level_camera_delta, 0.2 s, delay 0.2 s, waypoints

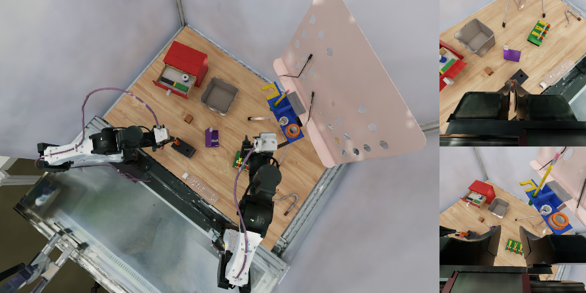R 120 663 131, 1 30 95, 100 -4 0, 43. L -191 867 167, 85 49 20, 23 0 -97, 4. Camera 1087, 1 99 15, 100 -1 0

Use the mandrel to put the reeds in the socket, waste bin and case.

R455522490497482496499 L512476499491497495496
